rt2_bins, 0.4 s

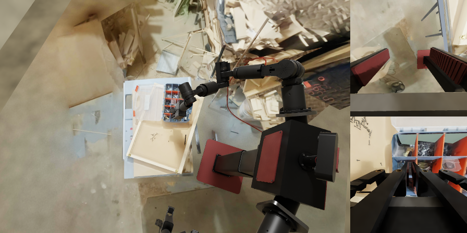R 536 -139 95, 26 1 -97, 25 -97 6, 6. L 378 450 167, 3 -5 -100, -2 -100 5, 86. Camera 421 185 1273, 8 -26 -96, -95 -31 0

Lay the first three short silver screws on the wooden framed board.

0 129 129 140 126 128 130 240 128 128 128 128 128 128 0
